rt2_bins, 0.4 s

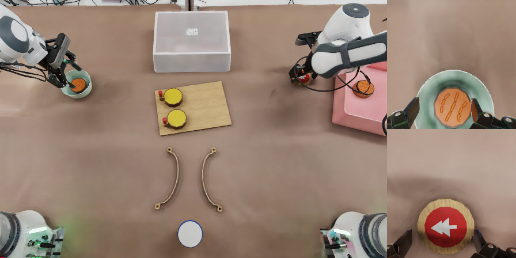R 580 -454 16, 2 1 -100, 22 -97 -1, 84. L 554 447 61, -3 -37 -93, -99 15 -3, 72. Camera 19 -15 867, 37 1 -93, 0 -100 0

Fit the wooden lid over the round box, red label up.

0 130 129 128 128 128 128 0 128 128 129 127 128 127 38
